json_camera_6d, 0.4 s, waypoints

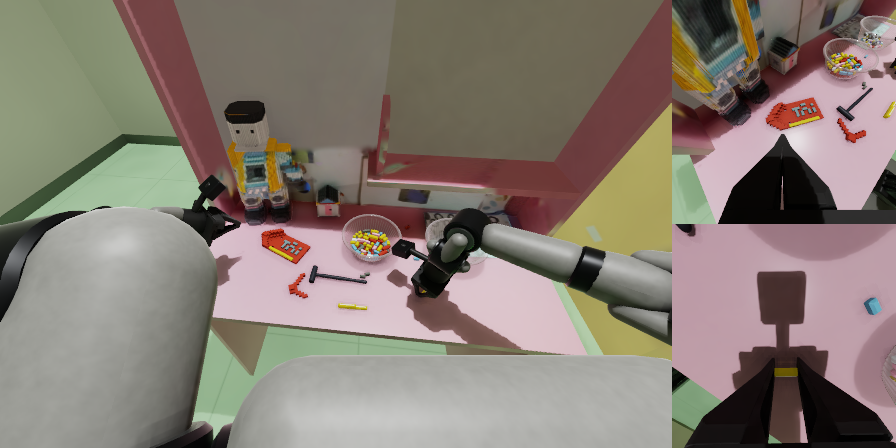R 217 165 648, -8 64 76, 68 -53 51, 26. L -249 1 643, 59 5 81, 67 53 -52, 0. Base. Camera 594, -1 -70 -71
{"right": {"position": [0.217, 0.165, 0.648], "rotation": [-0.732, -0.558, 0.391, 0.676, -0.528, 0.514], "gripper": 0.026}, "left": {"position": [-0.249, 0.001, 0.643], "rotation": [0.455, -0.846, -0.279, 0.669, 0.531, -0.520], "gripper": 0.000}, "base": [0.000, 0.000, 0.000]}

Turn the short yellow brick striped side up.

{"right": {"position": [0.209, 0.166, 0.650], "rotation": [-0.739, -0.497, 0.455, 0.673, -0.520, 0.525], "gripper": 0.000}, "left": {"position": [-0.249, 0.002, 0.643], "rotation": [0.459, -0.846, -0.272, 0.670, 0.531, -0.519], "gripper": 0.000}, "base": [0.000, 0.000, 0.000]}
